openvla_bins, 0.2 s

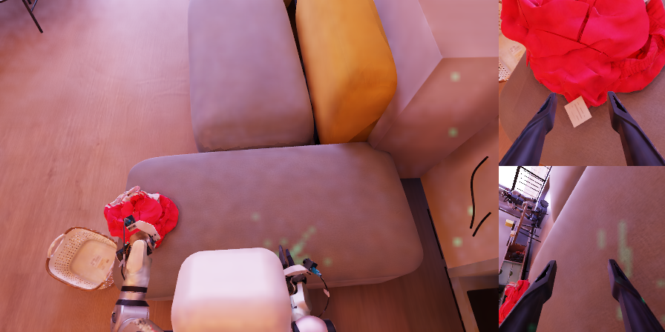R 124 290 1035, -13 -74 66, 59 48 65, 43. L -358 230 1014, -31 -7 95, 84 -48 24, 43. Camera 1120, 0 -44 -90

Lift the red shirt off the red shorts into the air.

128 128 128 128 128 128 255 128 128 128 128 128 128 255
